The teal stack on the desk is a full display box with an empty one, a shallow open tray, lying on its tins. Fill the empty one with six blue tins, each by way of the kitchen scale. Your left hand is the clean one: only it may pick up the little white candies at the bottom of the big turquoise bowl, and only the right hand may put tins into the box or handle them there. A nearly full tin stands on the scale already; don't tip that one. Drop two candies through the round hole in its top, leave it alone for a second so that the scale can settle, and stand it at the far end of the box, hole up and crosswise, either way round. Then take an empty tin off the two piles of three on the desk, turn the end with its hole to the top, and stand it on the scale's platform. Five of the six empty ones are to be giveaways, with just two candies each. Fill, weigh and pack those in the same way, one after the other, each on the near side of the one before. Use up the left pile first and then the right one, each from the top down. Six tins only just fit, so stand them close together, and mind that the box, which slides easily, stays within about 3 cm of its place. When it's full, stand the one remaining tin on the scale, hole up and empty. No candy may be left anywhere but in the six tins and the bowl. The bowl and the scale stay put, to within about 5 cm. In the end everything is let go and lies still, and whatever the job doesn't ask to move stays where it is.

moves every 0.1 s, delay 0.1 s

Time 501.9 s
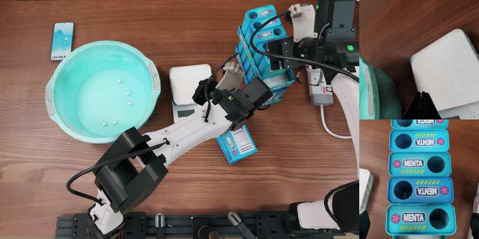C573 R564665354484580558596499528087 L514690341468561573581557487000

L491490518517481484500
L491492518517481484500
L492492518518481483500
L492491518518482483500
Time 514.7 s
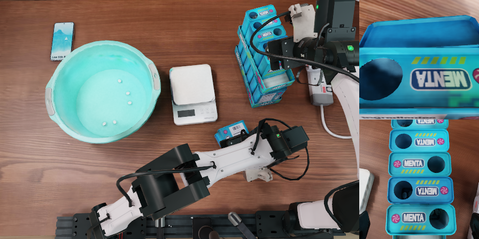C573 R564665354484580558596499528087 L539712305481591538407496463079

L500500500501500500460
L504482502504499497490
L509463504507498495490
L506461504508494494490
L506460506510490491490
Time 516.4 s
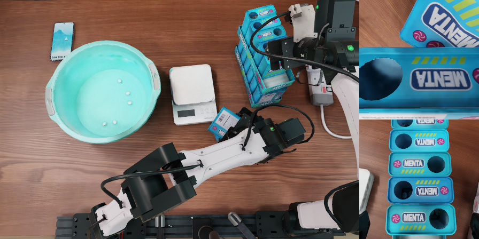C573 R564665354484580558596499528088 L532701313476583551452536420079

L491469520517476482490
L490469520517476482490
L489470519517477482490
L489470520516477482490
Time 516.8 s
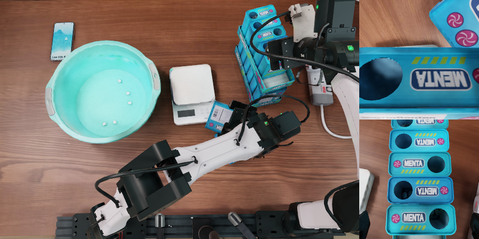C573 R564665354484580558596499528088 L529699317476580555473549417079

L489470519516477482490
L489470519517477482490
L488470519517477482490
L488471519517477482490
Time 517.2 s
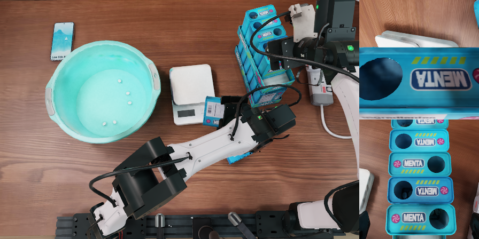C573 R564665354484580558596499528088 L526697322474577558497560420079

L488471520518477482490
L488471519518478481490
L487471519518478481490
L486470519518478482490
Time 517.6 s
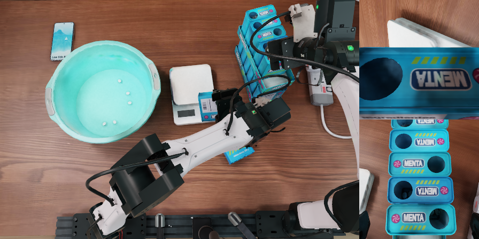C573 R564665354484580558596499528088 L523696326473574562522567429079

L486470519519478482490
L487471519519479482490
L487471519519479481490
L486471519519479481490
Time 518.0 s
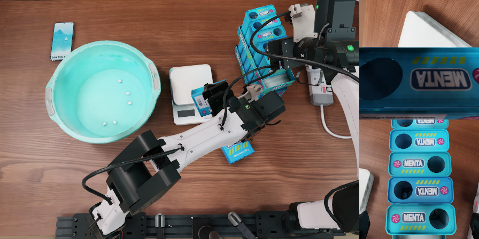C573 R564665354484580558596499528088 L520694331470570565544571445079

L485476519519479483490
L485482518518479484490
L486483518518480484490
L486482518518480484490
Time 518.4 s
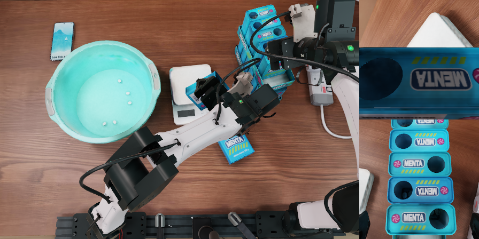C573 R564665354484580558596499528088 L517694336468565568564568464079

L486482518519480484490
L486483518519480484490
L486485517519480484490
L485486517519481485490
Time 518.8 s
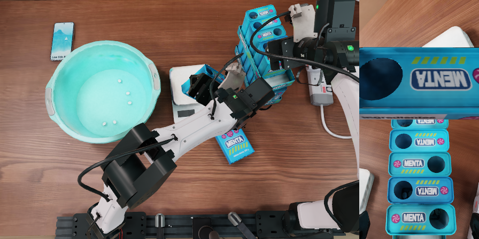C573 R564665354484580558596499528088 L515692341465561571579560487079

L485488516519481485490
L485489515518481485490
L486491515518481485490
L486493515519481485490
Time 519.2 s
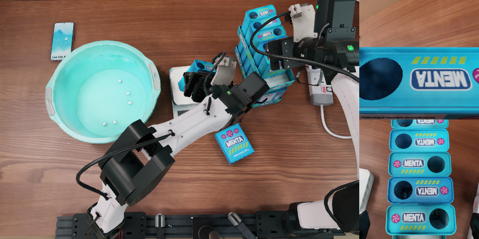C573 R564665354484580558596499528088 L512691346463556574588547509079

L488495514519482485490
L489496512519483486490
L491497510519483486490
L492498509518484486490
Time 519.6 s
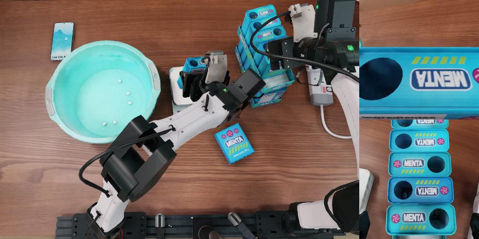C573 R564665354484580558596499528088 L510693350459551576591529529079

L493501508518484485490
L493503507518484484490
L494504505516485486490
L495504504513487488490
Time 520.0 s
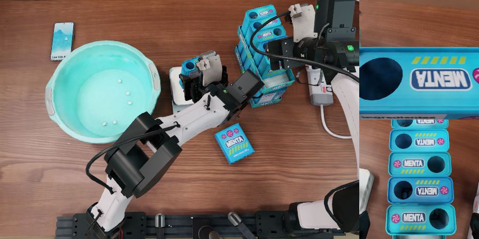C573 R564665354484580558596499528088 L510696351457547577589510544079

L496499504511491491490
L497497504509493495490
L496497503506495498490
L496500503505496500490
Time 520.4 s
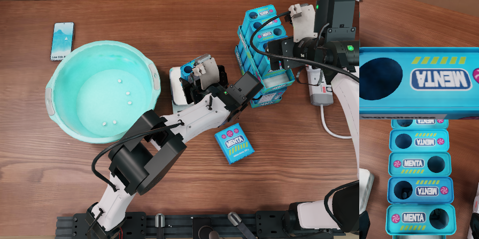C573 R564665354484580558596499528088 L510699352456546577587500549079

L496501503504497501490
L496501503504497501490
L496498502503498501490
L496495502504498501490
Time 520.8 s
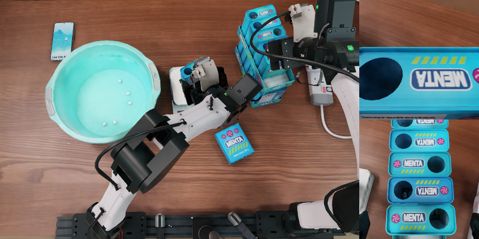C573 R564665354484580558596499528088 L510701352456546577587500550079

L496493503503498502490
L496492503503498502490
L496491503503498502490
L496491503503498502490
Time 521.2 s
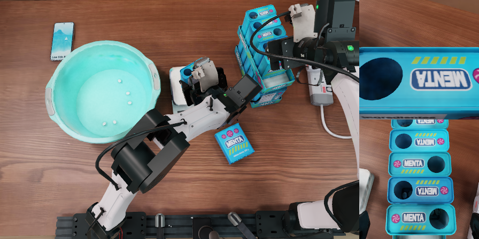C573 R564665354484580558596499528088 L509701352456546577587499550079

L497492503503498501490
L499493502503498501490
L500494502
L502495502
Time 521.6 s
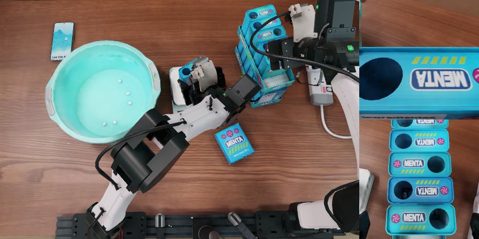C573 R564665354484580558596499528088 L508700352453543577586501551079

L503496503
L503498502
L502499501
hold
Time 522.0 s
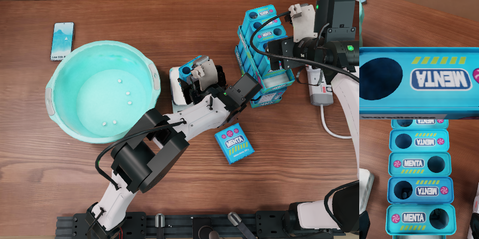C573 R564665354484580558596499528088 L508699353453542578586499552079

hold
L501505500499502500490
L501509500499503500490
L500513499
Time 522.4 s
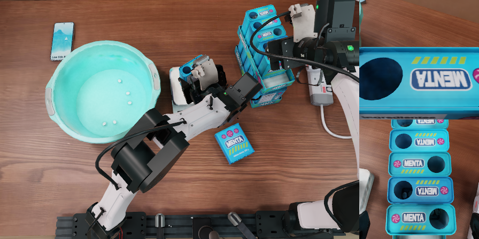C573 R564665354484580558596499528088 L510699354455541579586495551079

L496519495496502503490
L495520494496502504490
L495520495496502503490
L495516494496502503490
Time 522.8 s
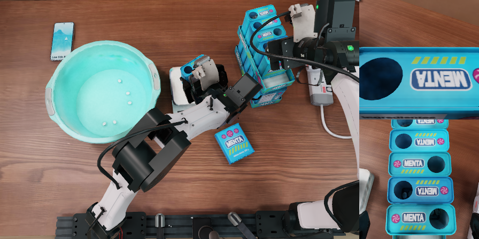C573 R564665354484580558596499528088 L510701354455541580586495551079

L495512494496502503490
L495511495496501503514
L496511495496501503511
L496510495496501503509
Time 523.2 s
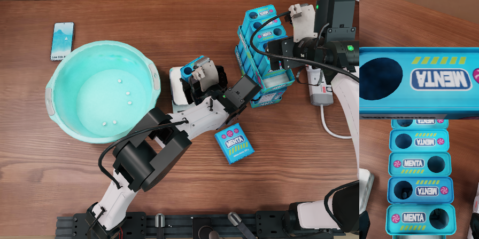C573 R564665354484580558596499528088 L510702354455541580586495551088

L496510495496501503500
L497508496497501502500
L498506498
L500489499501501496500
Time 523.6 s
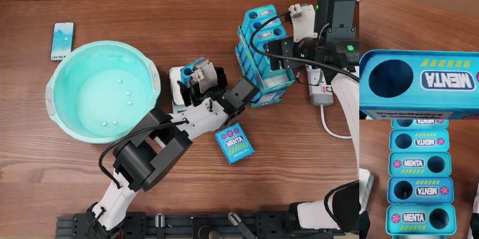C573 R564665354484580558596499528088 L509704353455542579586499550088

L501472499504500491500
L500453499507500488500
L500434500510499486500
L501425503509499486500
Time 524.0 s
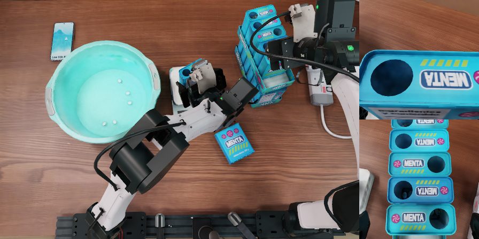C573 R564665354484580558596499528088 L508698352457543579587495549088

L503427505507499487500
L497436502499500490500
L489442497492501493500
L479449492488501494460
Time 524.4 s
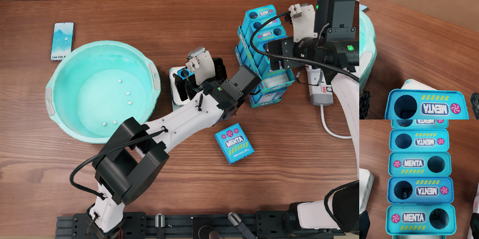C573 R564665354484580558596499528088 L504684349456550575587502549088

L476454490487502493460
L485463493492502492460
L484469491492503491474
L479474487490503493485
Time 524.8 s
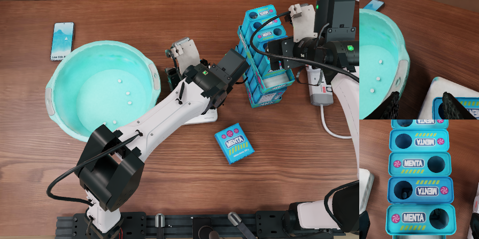C573 R564665354484580558596499528088 L495678345456562565587511549026

L478475487491503493500
L476479485490503493500
L473485481488504494500
L473490480487504495500
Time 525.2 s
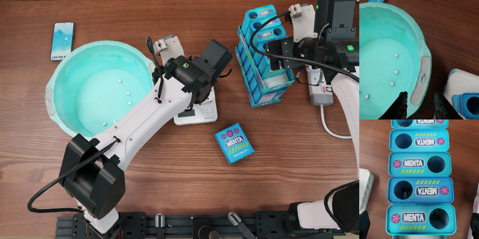C573 R564665354484580558596499528088 L485675340458572555587516546023

L471494479487504494500
L471497478486504493500
L472498478487504493500
L473500479487504491500
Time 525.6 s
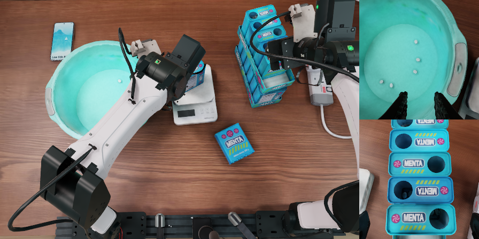C573 R564665354484580558596499528088 L473676334460582541588522542023

L472503479487505490500
L476503481488505490500
L477508484490506488500
L478514487491506486500
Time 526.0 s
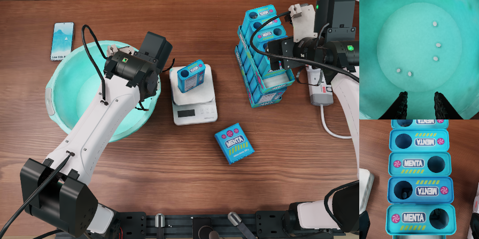C573 R564665354484580558596499528088 L461681327468591526591521537023

L484511491494506487500
L489515492493506488500
L493520493492506487500
L490527491491505487500
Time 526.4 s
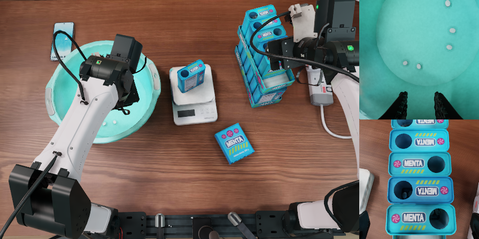C573 R564665354484580558596499528088 L455688324477596517593517533023

L495520494494504490500
L498526495493505489500
L499530498494504487500
L497534497493503486500
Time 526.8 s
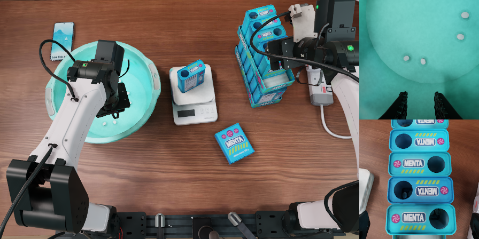C573 R564665354484580558596499528088 L451697322486599508595511530023

L501524497495503488500
L504518500498503490500
L504515503499502491500
L503516502499502492500
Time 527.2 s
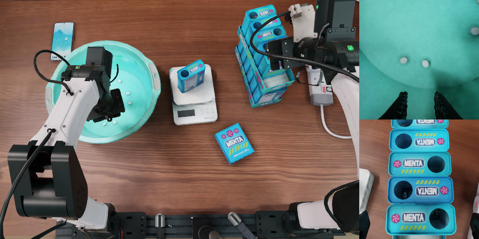C573 R564665354484580558596499528088 L449705320495600502596504528023

L503515501499501493500
L503511502500501494500
L504505503501501495500
L504504504501500496500
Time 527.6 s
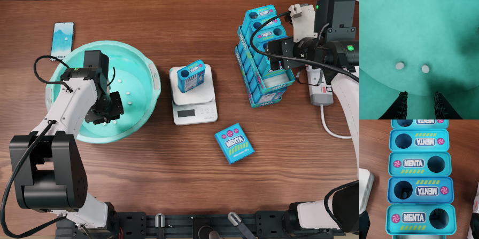C573 R564665354484580558596499528088 L449710320499600498596501527023

L504505504502500497500
L503507504502500498500
L503507502
L503506503
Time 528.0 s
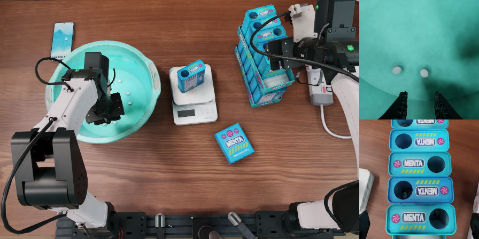C573 R564665354484580558596499528088 L449713320500600498596501527023

L503503503
L503500504502499498500
L503498504502499498500
L503498504502499498500
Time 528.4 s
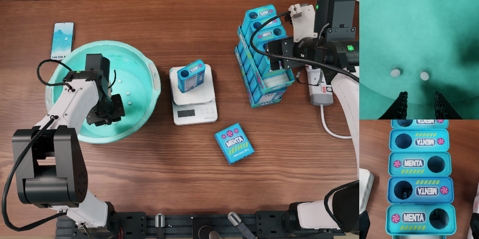C573 R564665354484580558596499528088 L449714320500600498596501527023

L503498504502499498500
L503498504502499498500
L502498504502499498500
L502498503
L501498502
L500498502
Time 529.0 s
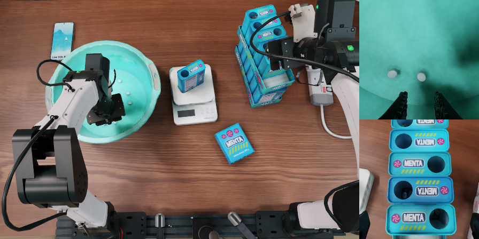C573 R564665354484580558596499528088 L450714320502600499596499527023

L500498502
L500498501
L500498501
L500498501
L500498501
L500498501
L500498501
L500498501
L499505502
L499510502
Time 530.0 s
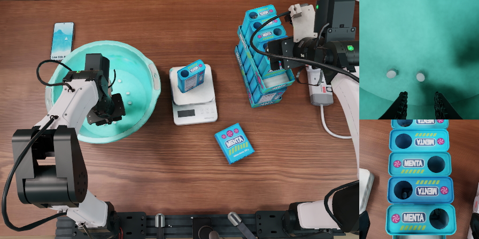C573 R564665354484580558596499528088 L450714321502600500596498527023

L499512499
L500516493
L500517492496500500500
L500519492496500500500
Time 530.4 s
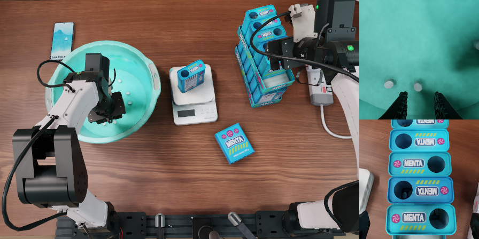C573 R564665354484580558596499528088 L450715323502600504596497528023

L500518492496501500500
L500518491495500500500
L500518491495500500500
L500516492495500500500
